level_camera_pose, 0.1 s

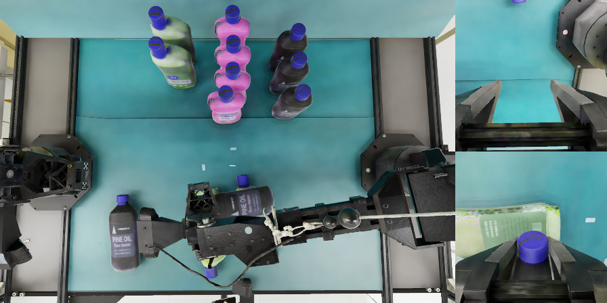R -60 599 -92, -17 98 4, -12 -6 99, 28. L -291 459 -3, 0 100 0, -100 0 2, 55. Camera 701, 1 100 8, 100 -1 0
R485650227483598504488494599028 L427615249500600500400500502055

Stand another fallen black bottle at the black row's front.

R496630228472596502491495599000
